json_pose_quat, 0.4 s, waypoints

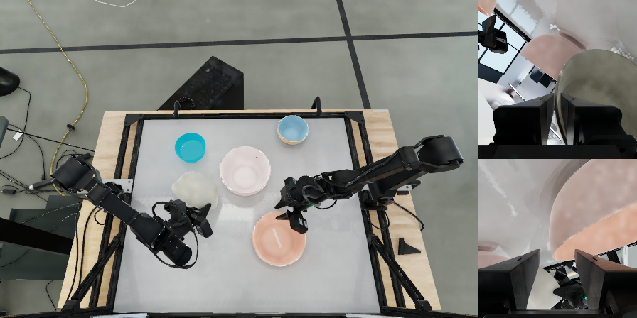R -57 -113 72, -20 71 -67, -96 0 28, 37. L -43 123 108, 68 -68 -28, 46 68 -57, 6. Camera -297 5 1016, 42 1 -91, -1 -100 -2
{"right": {"position": [-0.057, -0.113, 0.072], "rotation": [0.179, -0.605, 0.685, 0.363], "gripper": 0.037}, "left": {"position": [-0.043, 0.123, 0.108], "rotation": [0.454, 0.062, 0.797, -0.394], "gripper": 0.006}}

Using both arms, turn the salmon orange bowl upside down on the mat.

{"right": {"position": [-0.062, -0.107, 0.056], "rotation": [0.176, -0.602, 0.689, 0.363], "gripper": 0.038}, "left": {"position": [-0.041, 0.124, 0.101], "rotation": [0.457, 0.062, 0.793, -0.397], "gripper": 0.000}}
